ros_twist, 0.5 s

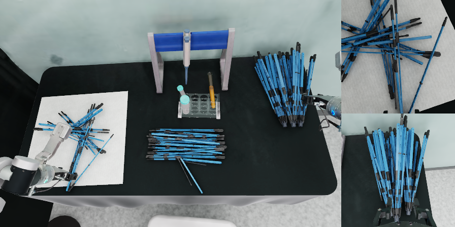R 531 -396 182, 64 -2 -77, -5 -100 -2, 40. L 296 437 78, 22 8 -97, -29 -95 -14, 51. Camera 152 -11 876, 42 10 -90, 3 -100 -9

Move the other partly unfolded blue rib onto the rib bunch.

right_twist: {linear: {x: 0.000, y: 0.000, z: 0.000}, angular: {x: 0.00, y: 0.00, z: 0.00}}
right_gripper: {position: 0.040}
left_twist: {linear: {x: 0.005, y: -0.006, z: -0.087}, angular: {x: -0.02, y: -0.04, z: 0.05}}
left_gripper: {position: 0.052}
